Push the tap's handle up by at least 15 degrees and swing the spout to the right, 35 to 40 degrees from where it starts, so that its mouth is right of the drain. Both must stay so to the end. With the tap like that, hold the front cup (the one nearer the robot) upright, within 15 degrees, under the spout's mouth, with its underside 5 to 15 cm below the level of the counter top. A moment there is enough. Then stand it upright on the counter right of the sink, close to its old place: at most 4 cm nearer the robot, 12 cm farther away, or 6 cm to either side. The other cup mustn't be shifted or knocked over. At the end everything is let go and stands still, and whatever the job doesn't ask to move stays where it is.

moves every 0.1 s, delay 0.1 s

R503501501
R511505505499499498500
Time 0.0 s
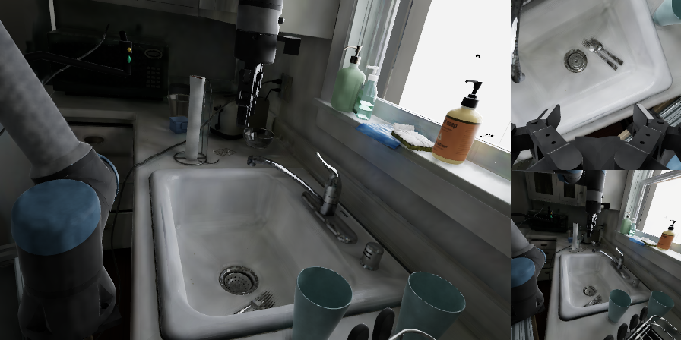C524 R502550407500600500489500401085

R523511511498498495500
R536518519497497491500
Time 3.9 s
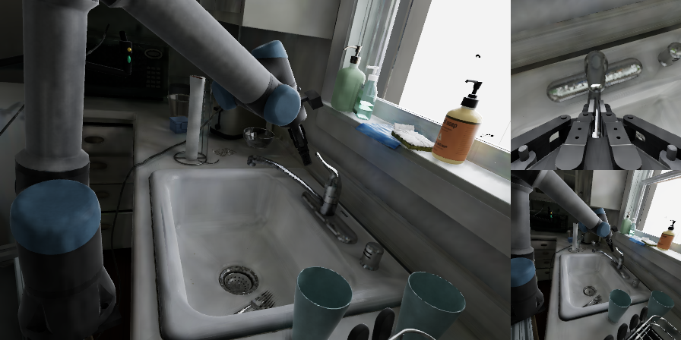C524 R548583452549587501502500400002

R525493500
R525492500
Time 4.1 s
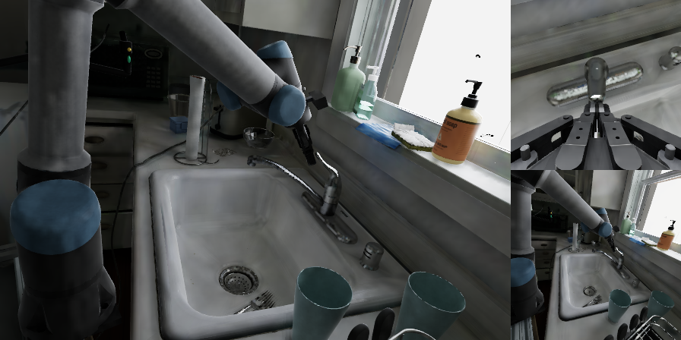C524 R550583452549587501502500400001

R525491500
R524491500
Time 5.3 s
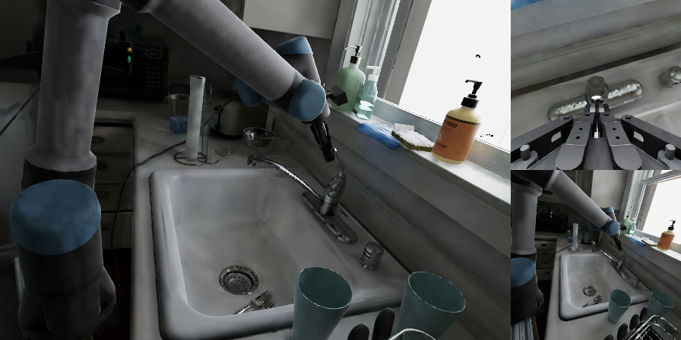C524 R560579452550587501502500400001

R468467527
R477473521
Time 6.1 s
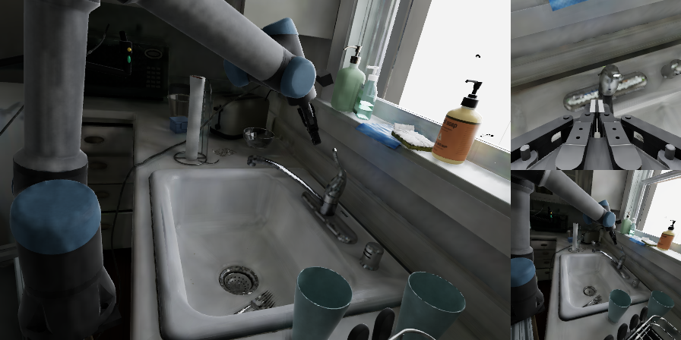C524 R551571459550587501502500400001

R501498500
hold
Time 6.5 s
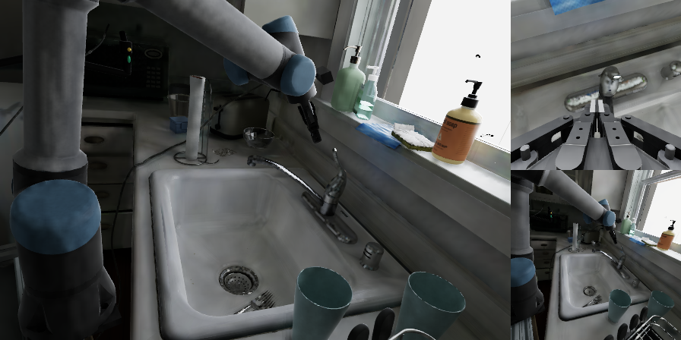C524 R551570459550586502502500400001

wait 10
R480515507500501502499
R436545518500503506499
R393572524500505509499
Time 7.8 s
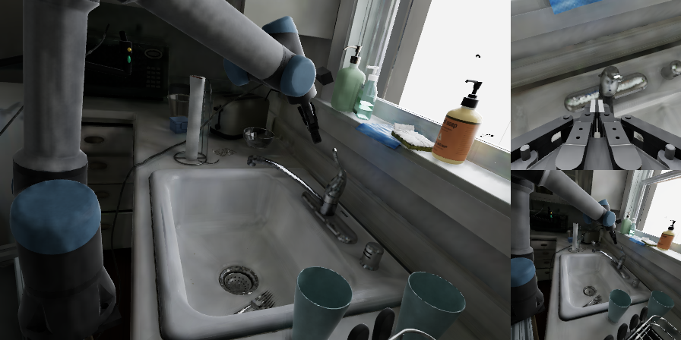C524 R549572460549587501502500400001

R401565521500504508499
R402561516500504507499
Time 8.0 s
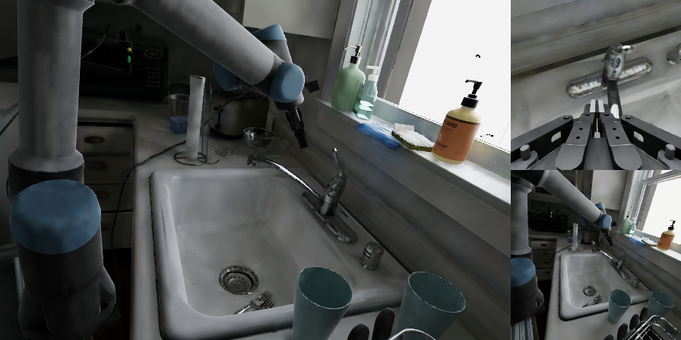C524 R540578462547589501500500400001

R432540509500503504499
R456524505500502502499
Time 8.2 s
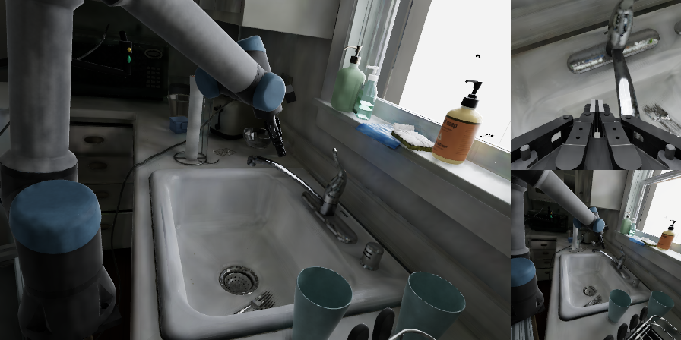C524 R526588465543590499498500400001

R475512502
R487504501
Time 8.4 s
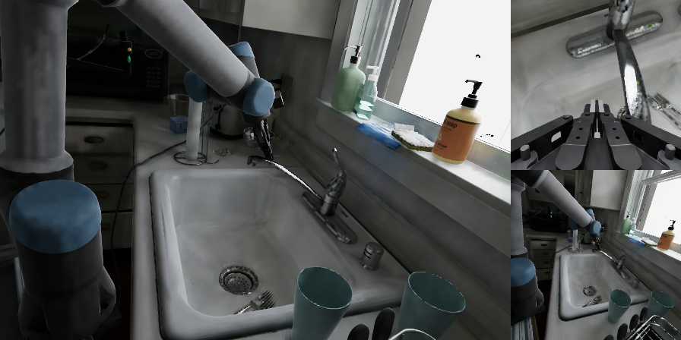C524 R522590465542591499497500400001

R493500501
R497499501
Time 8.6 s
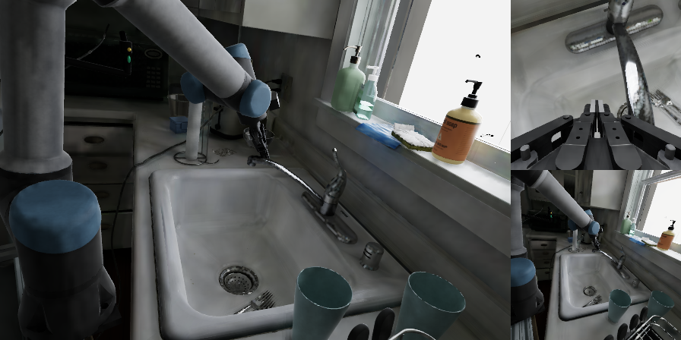C524 R519591465542591499497500400001

R499498500
R501498500
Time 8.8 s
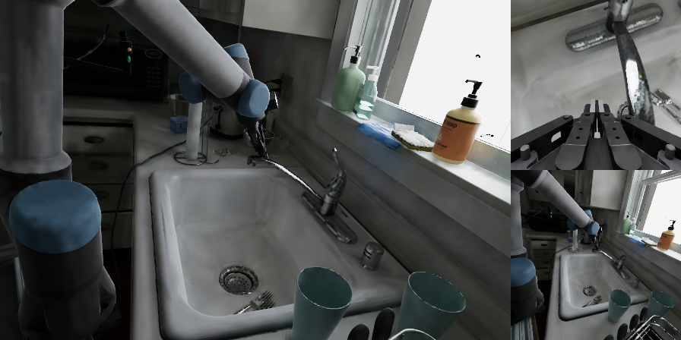C524 R519591465542591499497500400001

R502498500
R502499500
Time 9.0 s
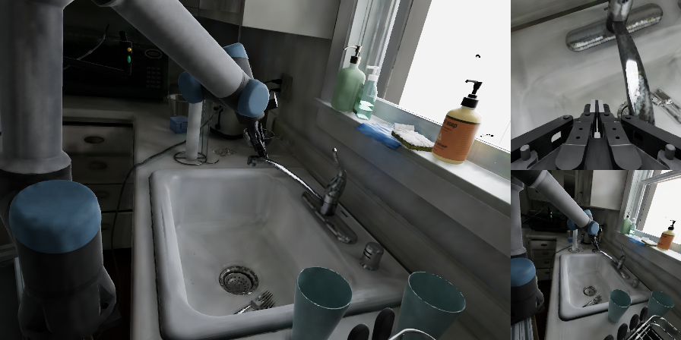C524 R519591465542591499497500400001

R502499500
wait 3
R501500494500497501499
R500500488500494501499
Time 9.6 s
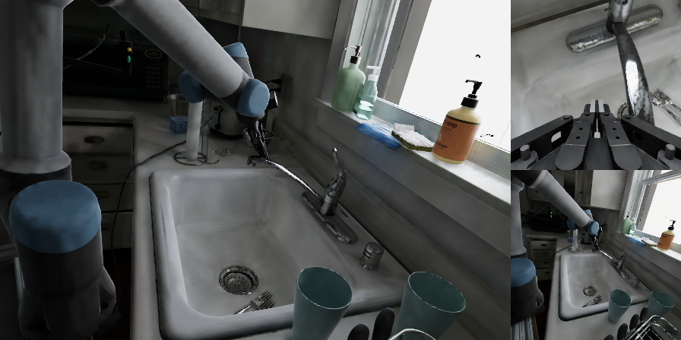C524 R519591465543590499497500400001

R499500483500491501499
R498501481500490500499
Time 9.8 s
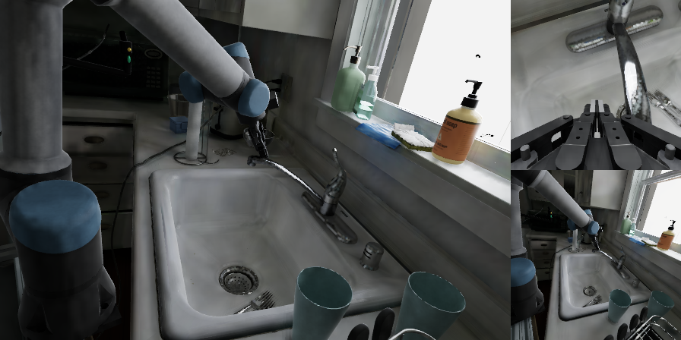C524 R519591464542591500500500400001

R497501479500489500499
R496501478500489500499
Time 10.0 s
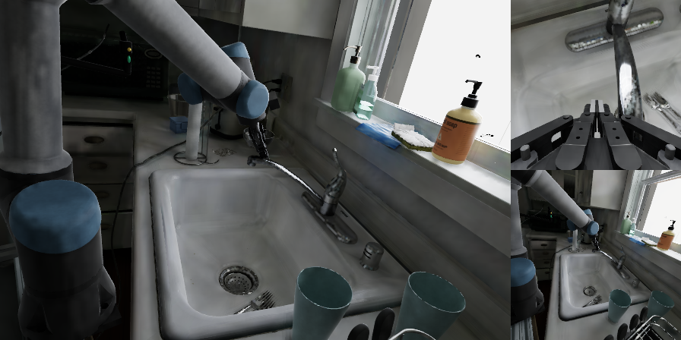C524 R519590462542591502505500400001

R496502476500488500499
R496502477500489500499
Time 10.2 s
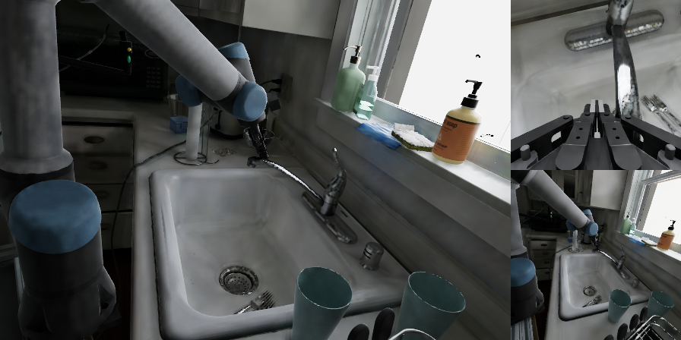C524 R519590459542591504509500400001

R496502477500489500499
R497502477500489500499
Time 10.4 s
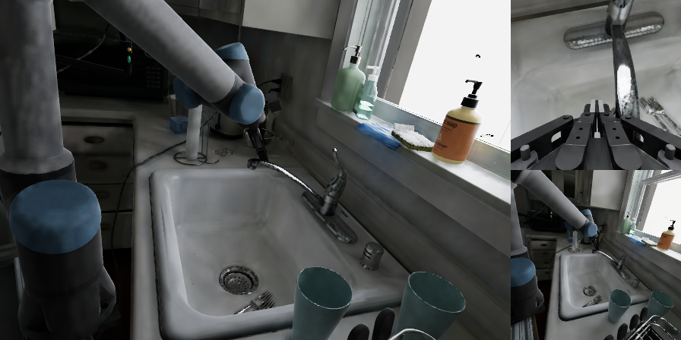C524 R519590457542591506513500401001

R497502476500488500499
R497502477500489500499
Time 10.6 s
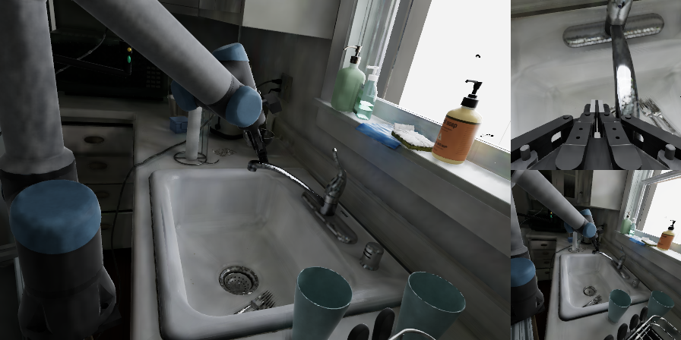C524 R519590454542591508519500402001

R498502477500489500499
R499502477500489500499
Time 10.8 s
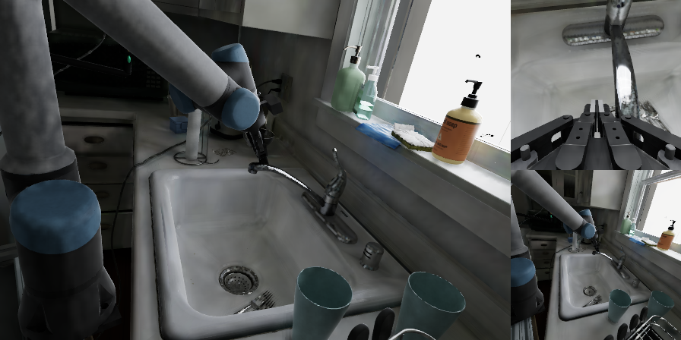C524 R519590451541591510522500403001

R500502476500488500499
R500502478500489501499
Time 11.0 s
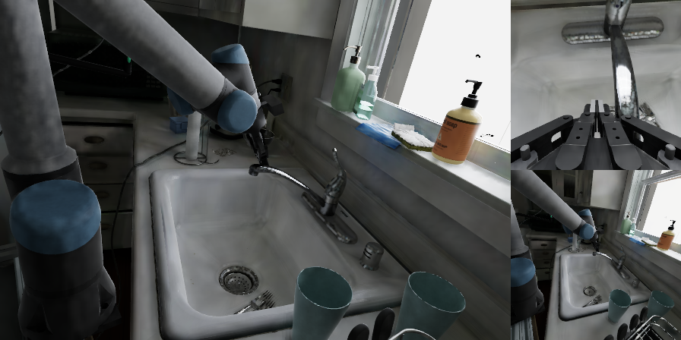C524 R519590449541590511527500404001

R501502477500489501499
R501502477500489501499
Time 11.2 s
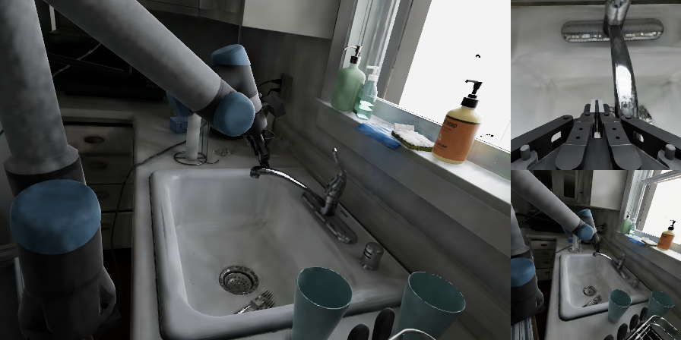C524 R519590446540591513531500405001

R502503477500488500499
R502503478500489500499
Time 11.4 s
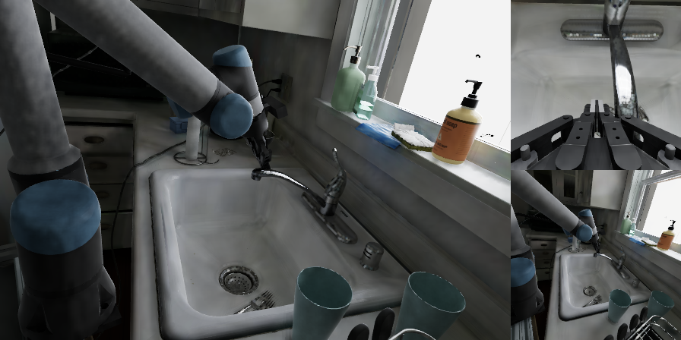C524 R520590443539591515536500407001

R503503478500488500499
R504503478500488500499
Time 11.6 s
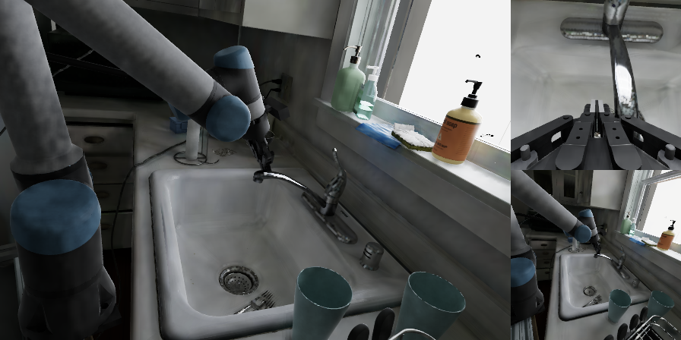C524 R520590441539591517540500408001

R504503477500488500499
R504503479500489501499
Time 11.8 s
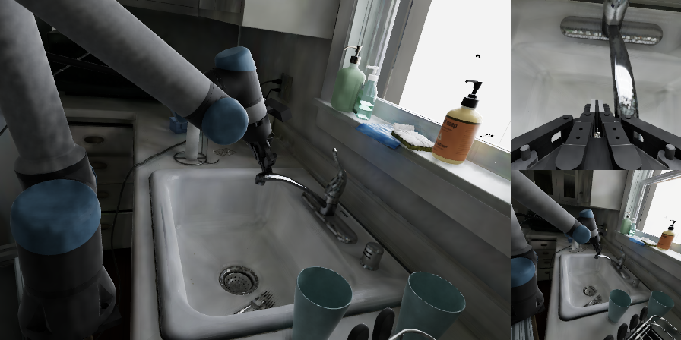C524 R521590438538590519545500411001

R504503479500489501499
R505503480500489501499
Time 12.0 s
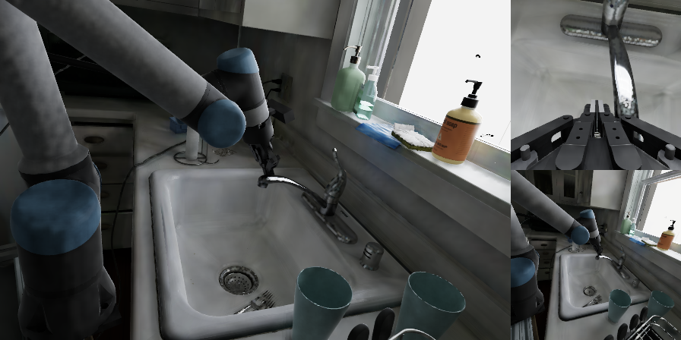C524 R522590435537590521550500413001

R504503482500490501499
R504503484500492500499
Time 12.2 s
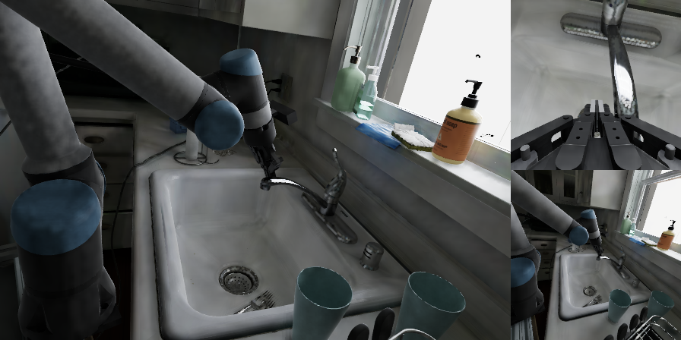C524 R523590433536590523553500415001

R502503488500494500499
R501503491500496500499
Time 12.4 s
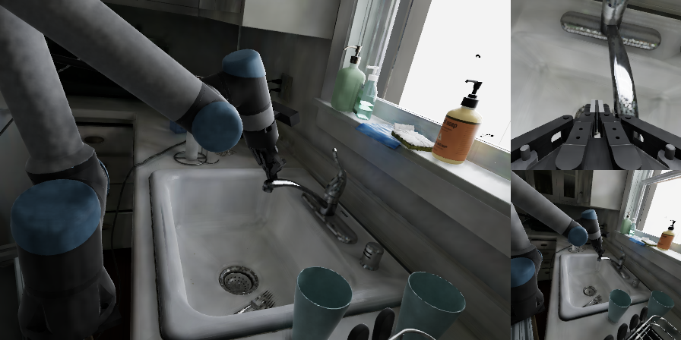C524 R523590431535590524556500417001

R500503494500497501499
R499503496
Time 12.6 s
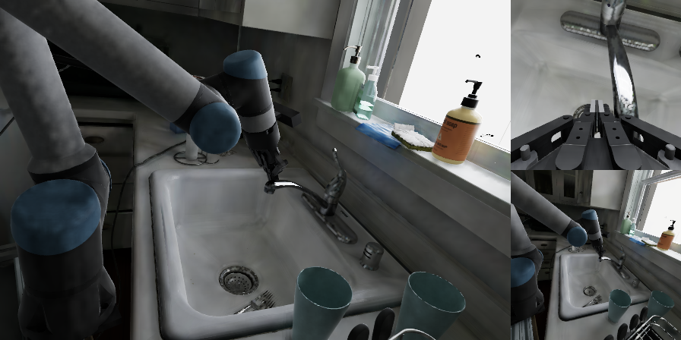C524 R524590430535590525558500418001

R497493499
R495483503
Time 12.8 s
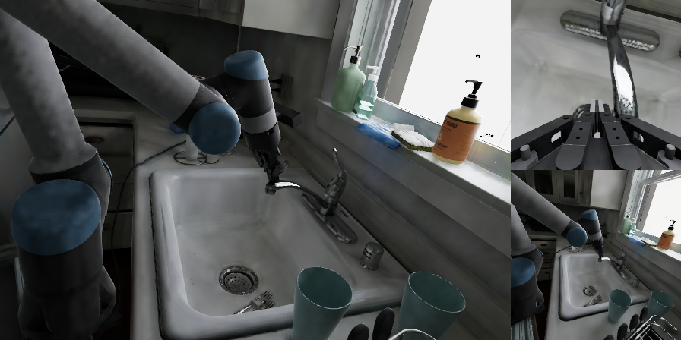C524 R524590430535590525559500419001

R496465502500500501516
R498450501500500500516
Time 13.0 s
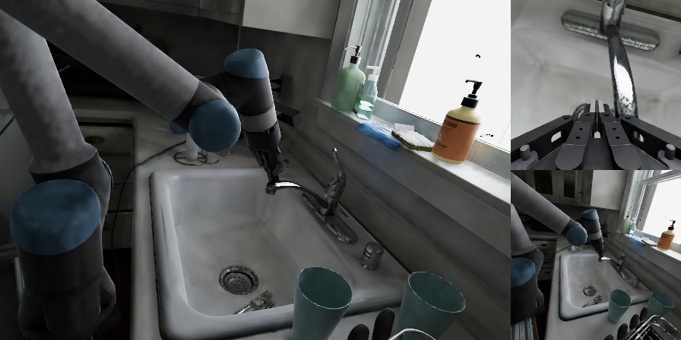C524 R524589430534591525559500419001

R505442491500500500540
R512438481500500500540
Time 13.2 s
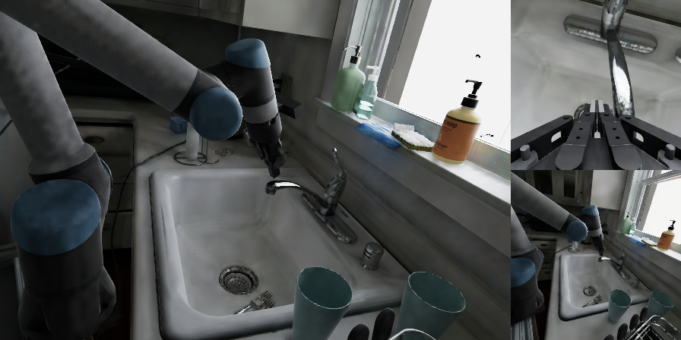C524 R524583430534591525559500419008

R512452481500500500528
R509467485500500500525
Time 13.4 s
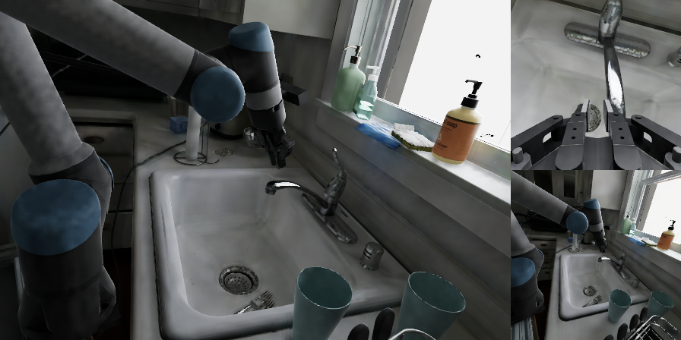C524 R525576428534591525559500419025

R505481491500500500511
R503491496
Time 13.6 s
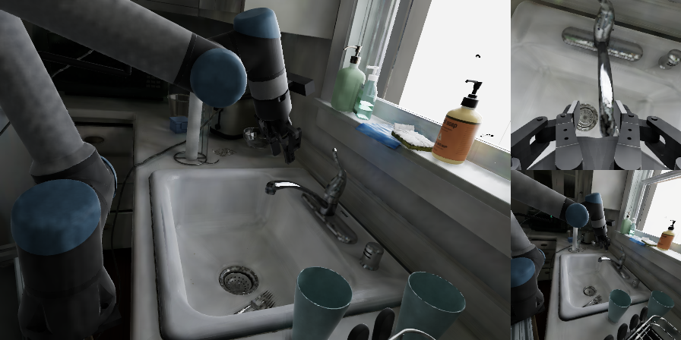C524 R526571425534591525559500419042

R501496498
hold
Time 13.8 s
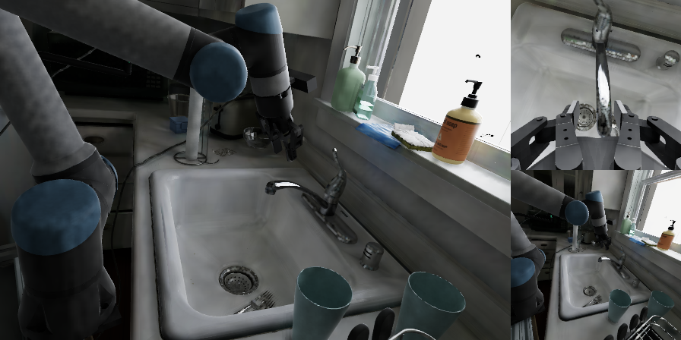C524 R527570425534591525559500419042

hold
hold
